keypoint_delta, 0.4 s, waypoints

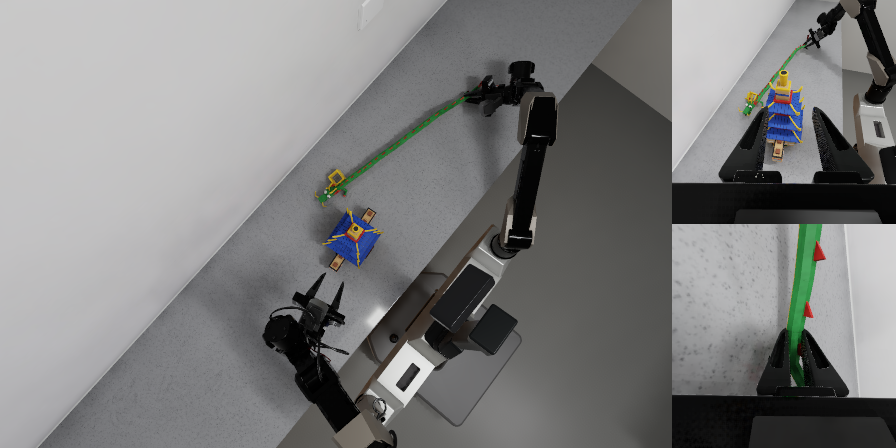R 448 1262 659, -78 58 24, -31 -69 65, 15. L -12 938 23, 43 26 86, 90 -1 -44, 45. Camera 1303, 0 99 17, 100 0 0

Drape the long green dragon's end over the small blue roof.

R521502511496488513506508494 L500500500496500502504500498
